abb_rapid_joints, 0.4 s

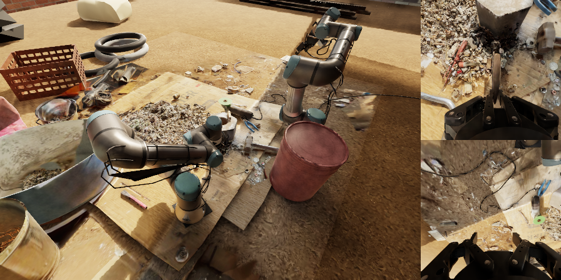R joints 24 -115 103 -91 -65 -62, 372 -669 430, 47 -2 -88, 1 100 -1, 88. L joints -3 -122 150 -124 -82 127, 162 194 89, 14 -11 -98, -63 -78 0, 17. Camera -548 702 1042, 60 -41 -68, -56 -83 0
T_ROB_R: MoveAbsJ [24.3,-115.2,102.6,-90.7,-64.8,-62.1], vmax, fine, tool0;
T_ROB_R: g_MoveTo 87.6;
T_ROB_L: MoveAbsJ [-2.5,-121.6,150.2,-124.5,-81.9,126.9], vmax, fine, tool0;
T_ROB_L: g_MoveTo 17.2;

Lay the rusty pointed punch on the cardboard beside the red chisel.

T_ROB_L: MoveAbsJ [7.9,-119.1,149.0,-124.7,-82.6,116.4], vmax, fine, tool0;
T_ROB_L: g_MoveTo 0.0;
